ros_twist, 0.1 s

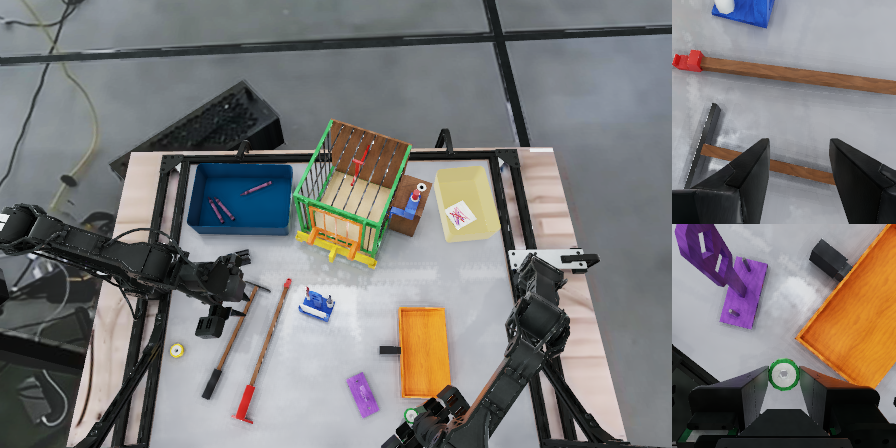R -295 -147 59, 27 21 -94, 61 -79 0, 30. L -62 224 66, -18 -55 -82, -98 15 12, 32. Camera -277 -1 1026, 40 1 -92, -1 -100 -1

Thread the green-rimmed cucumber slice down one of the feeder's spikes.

right_twist: {linear: {x: 0.042, y: 0.224, z: 0.025}, angular: {x: 0.02, y: 0.00, z: 0.70}}
right_gripper: {position: 0.000}
left_twist: {linear: {x: -0.135, y: 0.230, z: -0.023}, angular: {x: 1.51, y: -0.11, z: 0.41}}
left_gripper: {position: 0.045}
